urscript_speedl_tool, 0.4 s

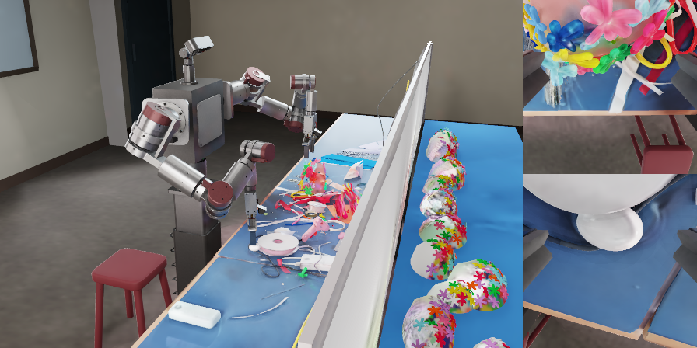R -29 840 1603, 5 100 0, 3 0 -100, 82. L 226 708 2192, -1 100 -1, -35 -1 -94, 82. Camera 888, 0 34 94, 100 0 0

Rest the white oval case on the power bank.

speedl(in_tool([0.008, -0.005, 0.110, 0.00, 0.00, 0.00]), a=5) # right
rq_move(1) # right
speedl(in_tool([0.000, 0.000, 0.000, 0.00, 0.00, 0.00]), a=5) # left
rq_move(2) # left
